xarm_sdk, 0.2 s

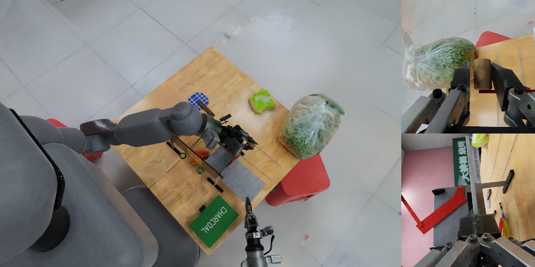R 397 -211 98, 63 78 -2, -1 -1 -100, 4. L 511 -93 276, 53 -61 -59, -76 -4 -65, 23. Camera 171 -177 1111, 26 28 -93, 73 -68 0
right.set_servo_cartesian([396.7, -210.5, 98.5, -91.1, 0.0, -38.8])
right.set_gripper_position(37)
left.set_servo_cartesian([511.3, -92.9, 276.3, -132.2, -29.1, -114.8])
left.set_gripper_position(222)

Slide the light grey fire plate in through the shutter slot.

right.set_servo_cartesian([394.0, -179.4, 100.5, -91.0, 0.6, -38.8])
right.set_gripper_position(0)
left.set_servo_cartesian([511.3, -92.9, 276.3, -132.2, -29.1, -114.9])
left.set_gripper_position(223)
